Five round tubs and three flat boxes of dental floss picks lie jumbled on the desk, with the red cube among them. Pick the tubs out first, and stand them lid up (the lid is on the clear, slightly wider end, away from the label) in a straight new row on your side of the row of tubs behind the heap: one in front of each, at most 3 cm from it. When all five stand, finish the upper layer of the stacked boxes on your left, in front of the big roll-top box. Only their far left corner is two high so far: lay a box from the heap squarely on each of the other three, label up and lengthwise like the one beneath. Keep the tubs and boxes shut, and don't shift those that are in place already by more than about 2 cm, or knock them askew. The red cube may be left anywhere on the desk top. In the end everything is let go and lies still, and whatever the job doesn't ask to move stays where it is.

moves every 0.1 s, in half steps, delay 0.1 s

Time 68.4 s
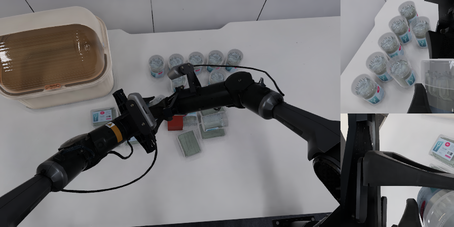C570 R492662318411546500537572559057 L497661314561548562556528422049

R502500500500500500490
R500500500500500500490
R500500498500500500490
R500500498500500500495
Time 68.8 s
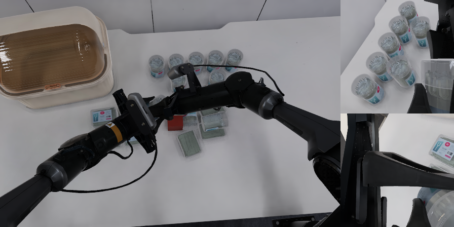C570 R492662318411546500537572558049 L497660314561548562556529422049

R500500500500500500495
R500500500500500500495
R500500498500500500505
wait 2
L500500500500500500517
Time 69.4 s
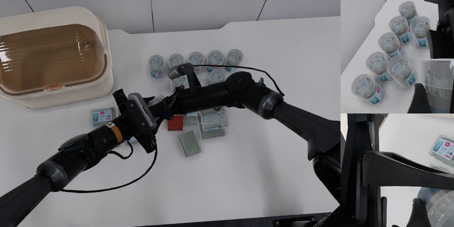C570 R492662318411546500537572558049 L497660314561548562556529422049

L500500500500500500517
L500500500500500500509
hold
hold
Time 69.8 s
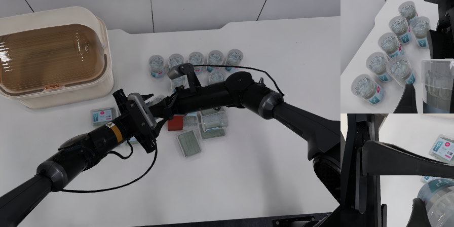C570 R492662318411546500537572558049 L497660314561548562556529422065

hold
R519500510505498494500 L485490487
R538498519509496491500 L470480471
R551506535514492483500 L456478452496494502500
R558510549520488478500 L449482437493490505500
R546510546518488479500 L453492444493488505500
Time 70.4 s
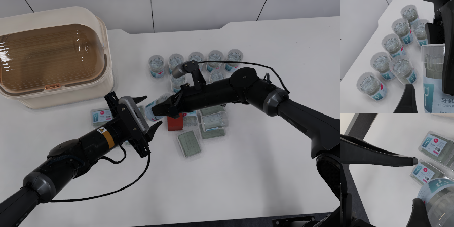C570 R498663322415552500540565564049 L492654308561547564558528424065

R548520548518488476500 L446508457491478509500
R556528553519488472500 L439520468489468511500
R544522542514490477500 L450522479489472511500
R548524546514490475500 L441518491491470511500
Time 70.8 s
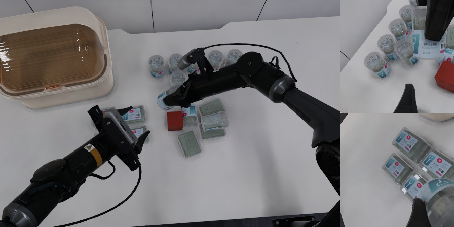C570 R504664329421562501543554573049 L485654303552550569566528430065

R551526555516488473500 L426512499493466511500
R542522546514490477500 L438510501495472510500
R546526550514490475500 L430510502493472509500
R549532557514490473500 L418506501491468511500
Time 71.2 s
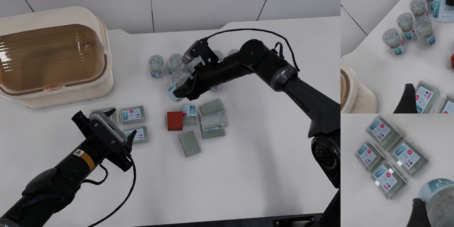C570 R511667338430572502544540581049 L475654304537554576575530441065

R542528550512492477500 L424506499491470511500
R544520548512492475500 L420504497487470509500
R544512548514492473500 L414498496487472509500
R544506548514492475500 L416494497487474509500
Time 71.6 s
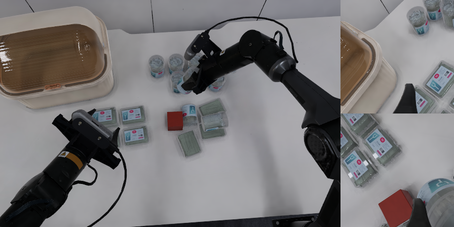C570 R516670344439579504543529586049 L464653304523557579582532453065

R540508546514494475500 L418490495487476507500
R540510544514494473500 L418486495487476507500
R538512542514494473500 L418486493487476507500
R531530539510492473500 L417484491488476505500
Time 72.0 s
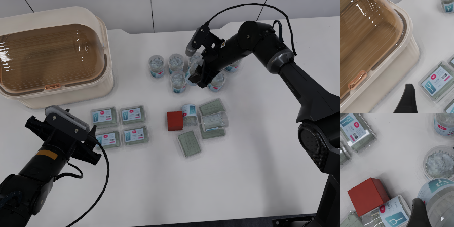C570 R521670351450586508541515590049 L449651305509562578588532464065

R523546534508490473500 L415484488486476505500
R517558530506488472500 L419484487486478505500
R510572523504486474500 L449492489490486503500
R504580518504486476500 L477498492494494501500
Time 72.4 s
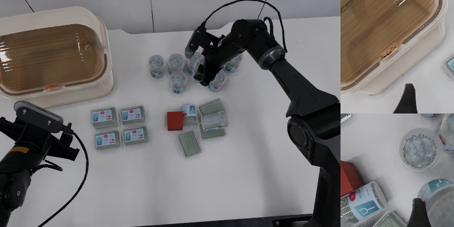C570 R524679356463593509536506593049 L434648304496567574591533476065

R503578516504486478500 L494502495
R501556514503490484500 L498502496
R501544516505494492500 L498502496
R501536516506496497500 L498502496
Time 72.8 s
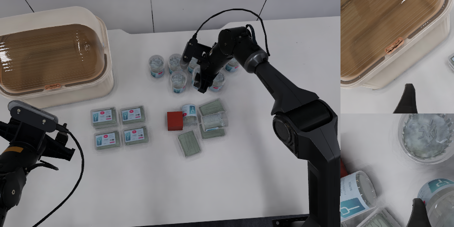C570 R524689356471596505530504595049 L434648304496567574591533476065

R499536516506498497500
R501536512504498496500
R503534508
R501530506
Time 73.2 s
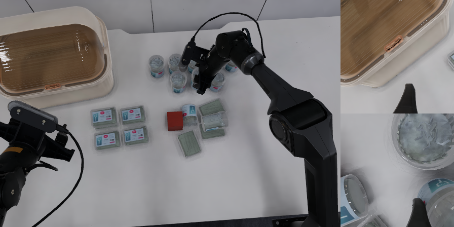C570 R524695357471596506529503596049 L434648303495568573591533476065

R501526506
R501526506
R502526504
R501524506
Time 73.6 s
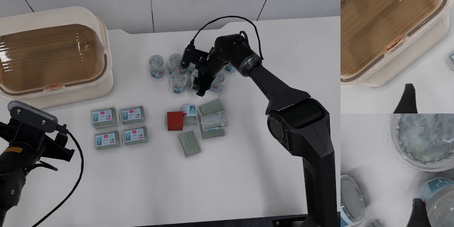C570 R524697357472596506528502596049 L434648303495568573591533476065

R501518506
R502512504
R502508504
R501508506
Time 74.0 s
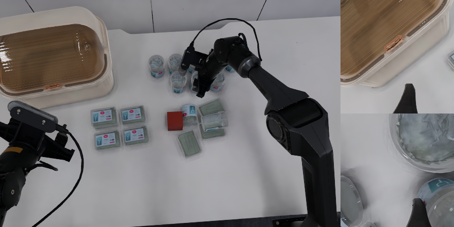C570 R524699357472596506528502596049 L434648303495568573591533476065

R501506506
R501506506
R502506504
R502504502
R502504500
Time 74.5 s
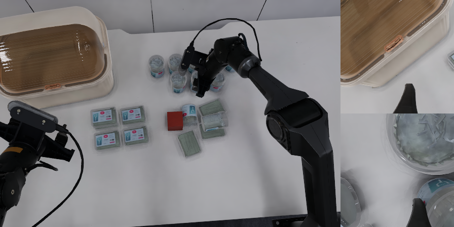C570 R524699358472596507528502596049 L434648303495568573591533476065

R502504500
R502504500
R502504500
R502504500
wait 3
R500502500500500498517
R500502500500500498517
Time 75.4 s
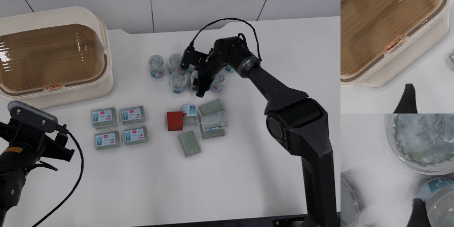C570 R524700358472596507528501596055 L434648303495568573591533476065

R500500500500500500510
R496492500
R496490502
R496490502
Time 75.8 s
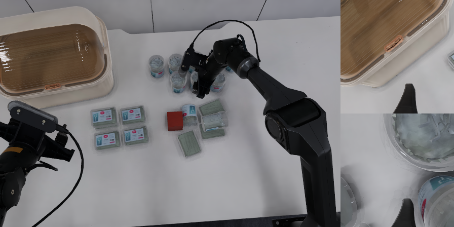C570 R525701358474596506528501596065 L434648303495568573591533476065

R500464500
R502440498
R501402492504498502500
R499376488508496503500
R488362477514492505500
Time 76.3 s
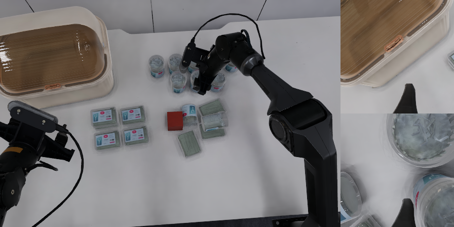C570 R525692358472596509527499596065 L434648303495568573591533476065

R477360466517488508500
R467374443515484507500
R460388426513480507500
R459436416506476503500
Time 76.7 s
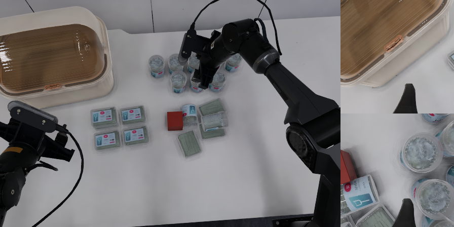C570 R519666351466593517521490597065 L434648303495568573591533476065

R461474414500474498500
R463502416496476496500
R470528425493480493500
R476544434491482493500
